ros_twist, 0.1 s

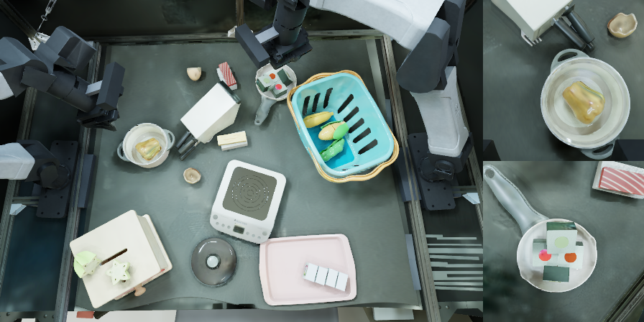R 283 -124 137, 3 7 -100, 85 52 6, 46. L 118 314 103, -9 -47 -88, -99 8 6, 31. Camera -184 0 768, 28 1 -96, -2 -100 -1

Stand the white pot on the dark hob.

right_twist: {linear: {x: 0.000, y: 0.000, z: 0.000}, angular: {x: 0.00, y: 0.00, z: 0.00}}
right_gripper: {position: 0.047}
left_twist: {linear: {x: 0.000, y: -0.127, z: -0.040}, angular: {x: 0.27, y: -0.02, z: 0.01}}
left_gripper: {position: 0.031}
